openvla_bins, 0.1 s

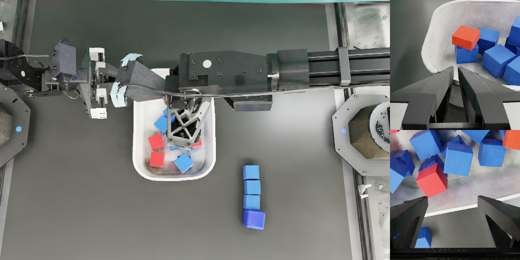R -12 -27 555, -4 21 98, 22 -95 21, 45. L -142 -106 632, 96 -4 28, 10 97 -21, 0. Camera 677, 4 -21 -98

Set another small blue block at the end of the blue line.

127 129 134 128 130 133 207 128 128 128 128 128 128 0
